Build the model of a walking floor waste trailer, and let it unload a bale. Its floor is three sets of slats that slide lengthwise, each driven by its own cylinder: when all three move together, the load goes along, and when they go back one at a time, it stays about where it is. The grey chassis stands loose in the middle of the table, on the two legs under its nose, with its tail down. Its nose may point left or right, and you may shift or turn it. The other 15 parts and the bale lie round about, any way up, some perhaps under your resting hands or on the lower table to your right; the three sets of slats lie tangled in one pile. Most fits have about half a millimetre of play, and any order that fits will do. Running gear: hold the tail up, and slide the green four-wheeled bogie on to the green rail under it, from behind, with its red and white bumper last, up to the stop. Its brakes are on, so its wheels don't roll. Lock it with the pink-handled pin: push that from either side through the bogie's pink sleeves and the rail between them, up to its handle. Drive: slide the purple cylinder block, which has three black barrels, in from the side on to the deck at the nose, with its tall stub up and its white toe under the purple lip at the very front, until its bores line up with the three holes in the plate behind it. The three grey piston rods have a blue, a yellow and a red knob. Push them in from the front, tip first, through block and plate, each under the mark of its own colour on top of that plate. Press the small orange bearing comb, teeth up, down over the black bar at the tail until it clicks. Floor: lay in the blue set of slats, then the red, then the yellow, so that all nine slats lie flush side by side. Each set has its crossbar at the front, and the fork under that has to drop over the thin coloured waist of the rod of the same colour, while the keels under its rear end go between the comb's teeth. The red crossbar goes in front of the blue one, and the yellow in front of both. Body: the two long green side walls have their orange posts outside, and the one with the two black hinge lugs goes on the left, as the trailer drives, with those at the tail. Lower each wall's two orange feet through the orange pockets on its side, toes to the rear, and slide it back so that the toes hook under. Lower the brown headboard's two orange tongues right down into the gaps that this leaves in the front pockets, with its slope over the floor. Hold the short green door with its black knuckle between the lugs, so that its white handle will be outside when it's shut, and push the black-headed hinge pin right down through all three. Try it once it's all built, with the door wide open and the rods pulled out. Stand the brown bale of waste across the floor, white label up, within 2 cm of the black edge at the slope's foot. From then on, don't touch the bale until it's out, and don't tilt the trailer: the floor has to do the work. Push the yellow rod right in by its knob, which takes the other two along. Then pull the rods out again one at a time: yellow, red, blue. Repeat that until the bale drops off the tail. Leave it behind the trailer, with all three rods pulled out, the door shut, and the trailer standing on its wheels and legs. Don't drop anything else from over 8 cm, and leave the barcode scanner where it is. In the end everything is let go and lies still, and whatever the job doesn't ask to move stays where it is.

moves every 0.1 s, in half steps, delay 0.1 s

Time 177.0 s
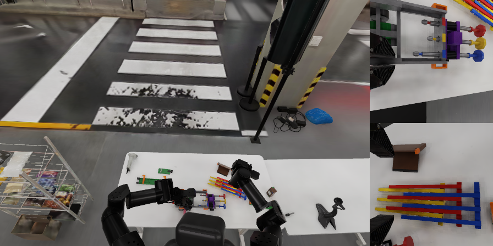C546 R597813414492597522462517409091e613745319 L521829367551586499497500400012e426733330

R571504472493500509500
R570514466493500507500
R566520463493502507500e539484475
R557528462495502507500e535488473
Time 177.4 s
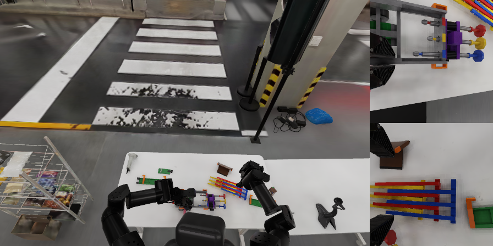C546 R610814409485597517461510408091e620743314 L521829367551586499497500400012e426733330

R551540459497500505500
R538546456495500505500
R528528472
R521522479
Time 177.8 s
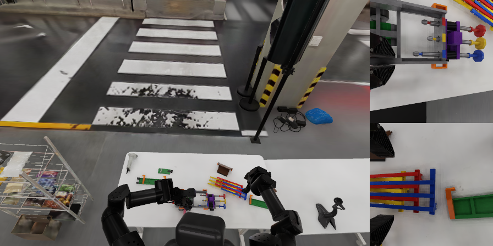C546 R618821401481597514461505408091e625742309 L521829367551586499497500400012e426733330

R517522479500500502500
R517524477
R516520484498500500500
R514516486e495512493
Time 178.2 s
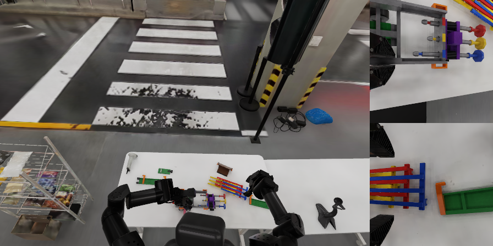C546 R621825397480597513461504408091e627743306 L521829367551586499497500400012e426733330

R513512488e493514493
R505512489498500502500
R505512491
R507512491
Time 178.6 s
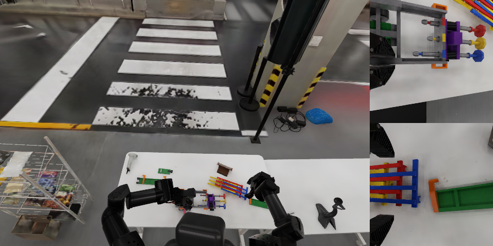C546 R624828395480597512461503408091e626745305 L521829367551586499497500400012e426733330

R505510491
R505506495
R504500499
hold
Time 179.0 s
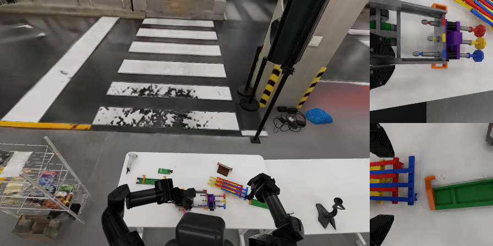C546 R624829394480597512461503408091e626745305 L521829367551586499497500400012e426733330

hold
R499518506498500502500
R495532509497500505500
R491536507495500505500
R495528507
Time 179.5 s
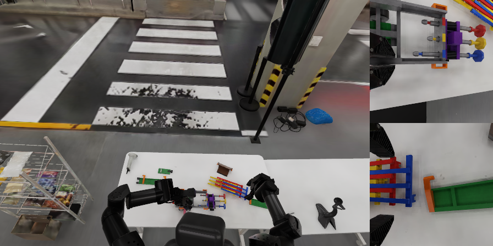C546 R624833394478597510461501408091e624746307 L521829367551586499497500400012e426733330

R497522506
R494520503
R494512501
R496510501
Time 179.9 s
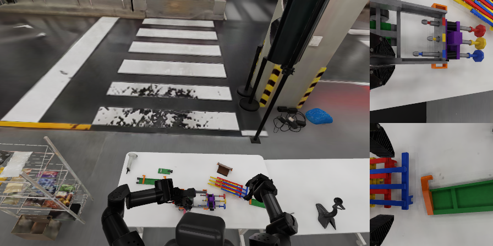C546 R623838395477597509461499408091e621746310 L521829367551586499497500400012e426733330

R496512503
R494516503
R494516503
R496510503
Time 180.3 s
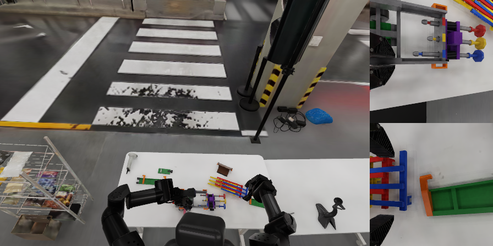C546 R622840395477597509461499408091e620747311 L521829367551586499497500400012e426733330

R496504501
hold
hold
hold
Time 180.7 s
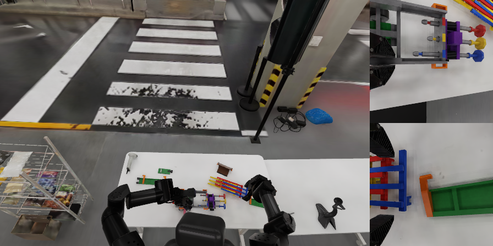C546 R622841396477597509461499408091e619747312 L521829367551586499497500400012e426733330

R500502500500498500460
R498502500500498500460
R500502500500500500460
R498500502500500500460
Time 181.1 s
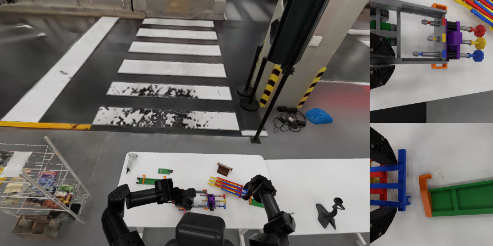C546 R622841395477597509461499408070e619747312 L521829367551586499497500400012e426733330

R498500502500500500460
R498500502500500500460
R500500500500500500460
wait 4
R500482500
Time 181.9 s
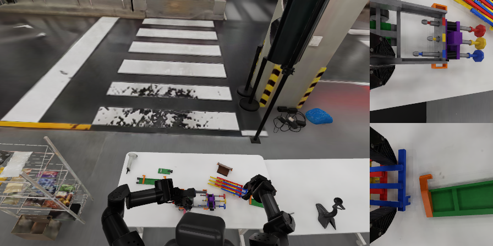C546 R622841396477597509461499408069e619747312 L521829367551586499497500400012e426733330

R500464500
R502452502
R502452502
R502472502
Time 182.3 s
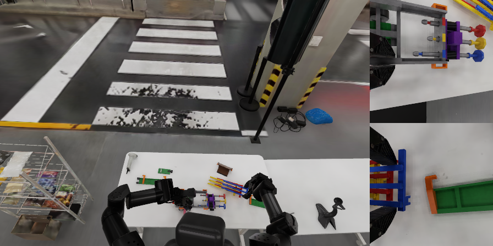C546 R622835395477597509461499408069e621746310 L521829367551586499497500400012e426733330

R502490502
hold
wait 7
R477480495500496500490 L500500500500500500523
R455460492 L500500500500500500523
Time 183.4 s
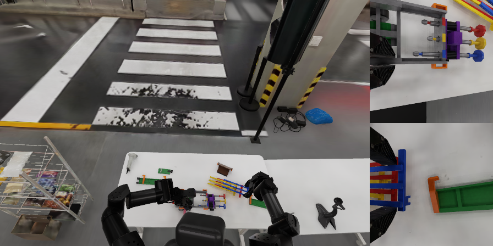C546 R621832395477597509462499408070e623745309 L521829367551586499497500400013e426733330

R443452494502492502490 L500500500500500500520
R440456492502490500490 L500500500500500500508
R440458490500492500490
R436462491500492500490
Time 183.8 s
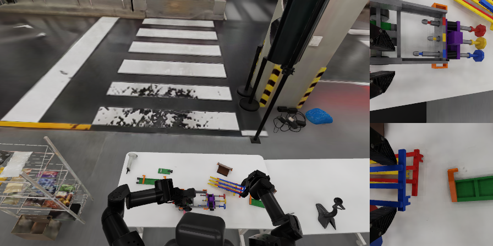C546 R611823393476597508465499406070e625746305 L521829367551586499497500400034e426733330

R436468489502492500490 L490484501
R434470487502490500490 L482468500
R433472485500490500490 L476460503
R432476487500490500490 L482462488
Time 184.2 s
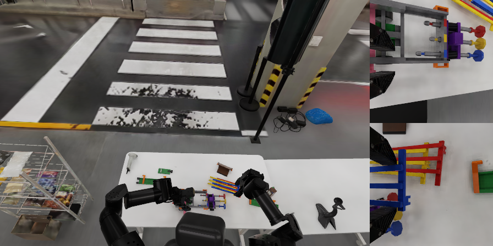C546 R599816391476597506470499404070e625746304 L518826367550586499497500400034e423731329

R424480488502490500490e500492512 L484466472
R424480488502490502490e500488516 L487470465
R428482488500490500490 L494480452
R428484490502490500490 L498492440
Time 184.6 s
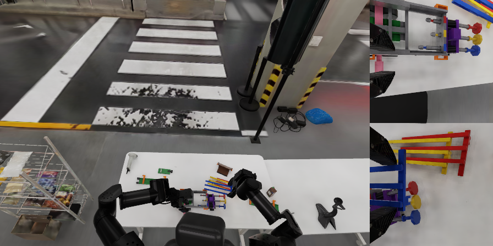C546 R585813388475597505476499403070e625745306 L515820362550586499498500400034e418728327

R424484488502490500490 L501498431
R425484486500490500490e489492526 L499500430
R422484488500490502490e488488530 L499498430
R428484490502490500490 L500500429
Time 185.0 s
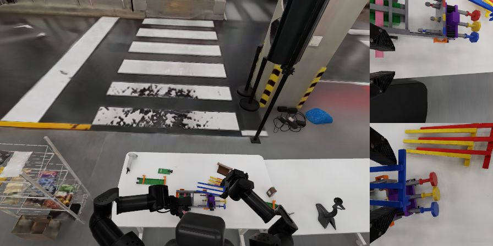C546 R571810385475597503481499402070e622746310 L515819350551586500498501400034e414728323

R426488488502490500490 L500500458
R421490484502488500490 L500500482
R425492486500490500490e476492532
R425502486500490502490e474494532
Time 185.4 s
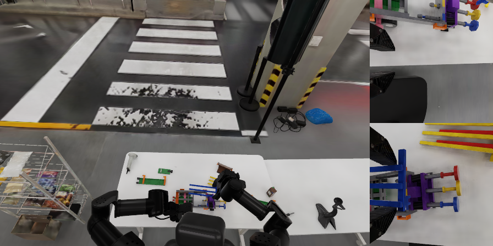C546 R557808382475597502488499401070e617746315 L515819343551586499497500400034e412728321

R428510490502490500490
R427518486500490500490
R436524489502492500490
R448526491502494500490
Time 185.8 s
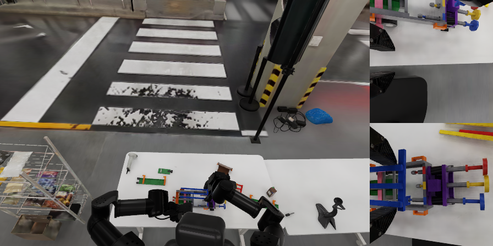C546 R544810380474597501494499400070e611747319 L515819343551586499497500400034e412728321

R456526490
R465524493500496500490
R475516495e487500510
R485518496e493498505
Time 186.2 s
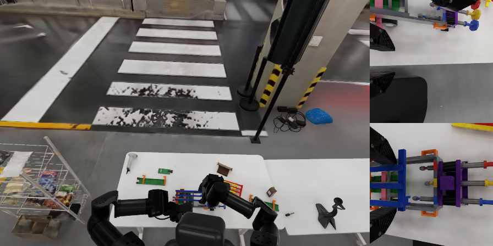C546 R536815378474597500497499400070e606749321 L515819342551586499497500400034e412728321

R494516501
R494518501
R494516497
R494516497
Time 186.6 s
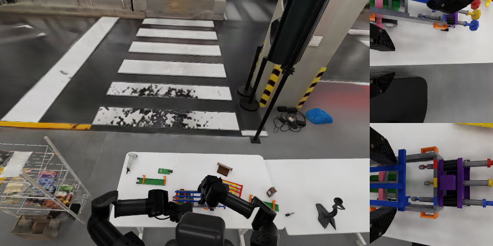C546 R535818378474597501497500400070e605749321 L515819342551586499497500400034e412728321

R494516497
R494516497
R494510499
R494504499
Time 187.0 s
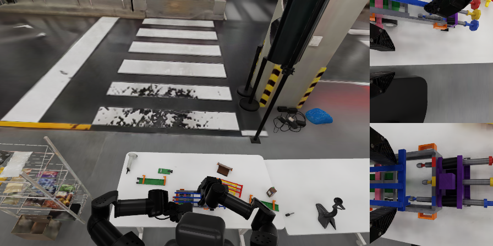C546 R535821378474597501497500400070e604750320 L515819342551586499497500400034e412728321

R494500501
R496498501
R496498501
R496498501
R496498501
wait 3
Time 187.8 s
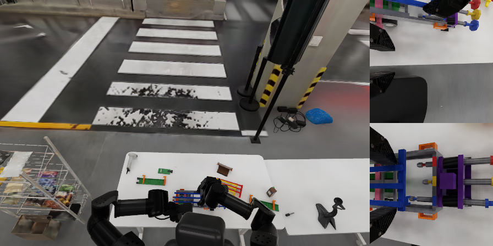C546 R534821378474597500497500400070e604751320 L515819342551586499497500400034e412728321

hold
R498508498
R496514499
R497520496
R500520498
R500518498498500498490
